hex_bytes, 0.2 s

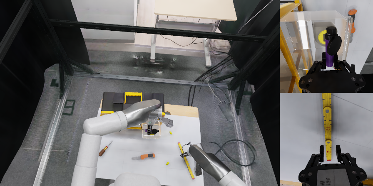R 341 1287 238, -3 100 9, -96 0 -28, 26. L 81 1133 358, -3 100 -9, -3 -9 -100, 16. Camera 1346, 2 87 49, 100 -2 0

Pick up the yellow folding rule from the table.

8008008008008008009E17F77F683B8087F7803FFF
